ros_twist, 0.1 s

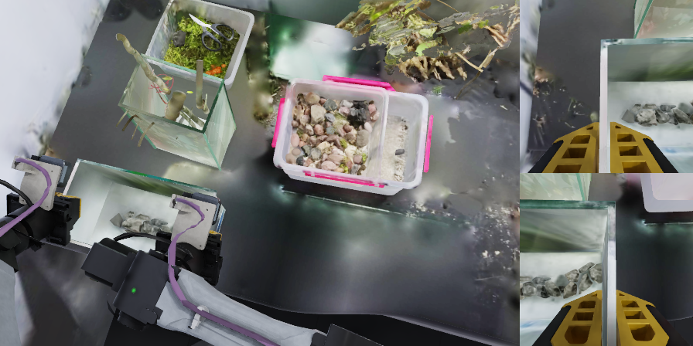R 248 128 128, 53 -17 -83, -26 -97 4, 6. L 305 366 136, 54 -13 -83, -24 -97 0, 5. Camera 148 -6 863, 27 6 -96, 1 -100 -6

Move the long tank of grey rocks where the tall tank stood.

right_twist: {linear: {x: 0.001, y: -0.025, z: 0.080}, angular: {x: -0.06, y: -0.09, z: 0.00}}
right_gripper: {position: 0.000}
left_twist: {linear: {x: 0.013, y: -0.004, z: 0.073}, angular: {x: -0.02, y: -0.11, z: -0.01}}
left_gripper: {position: 0.000}
